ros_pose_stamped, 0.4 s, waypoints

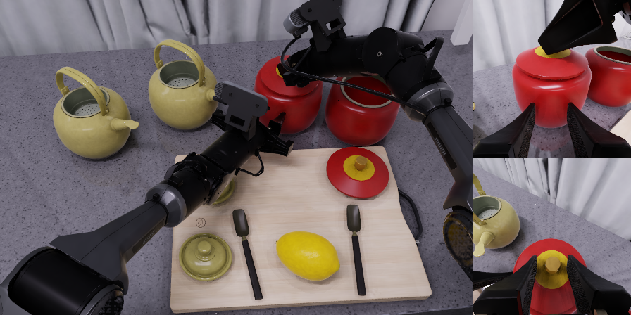R 586 -117 133, 65 44 -62, 57 -82 1, 39. L 531 -73 66, 77 -56 -29, -58 -81 1, 39. Camera 15 32 641, 59 -5 -80, -9 -100 0
right_pose: {position: {x: 0.5862, y: -0.1165, z: 0.1333}, orientation: {x: -0.859, y: -0.271, z: -0.416, w: 0.128}}
right_gripper: {position: 0.0392}
left_pose: {position: {x: 0.5312, y: -0.0727, z: 0.0662}, orientation: {x: 0.766, y: -0.244, z: 0.565, w: 0.187}}
left_gripper: {position: 0.0388}

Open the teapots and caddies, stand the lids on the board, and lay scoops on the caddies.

right_pose: {position: {x: 0.5863, y: -0.1166, z: 0.1334}, orientation: {x: -0.859, y: -0.271, z: -0.416, w: 0.128}}
right_gripper: {position: 0.0205}
left_pose: {position: {x: 0.5311, y: -0.0728, z: 0.0662}, orientation: {x: 0.765, y: -0.244, z: 0.566, w: 0.187}}
left_gripper: {position: 0.0397}
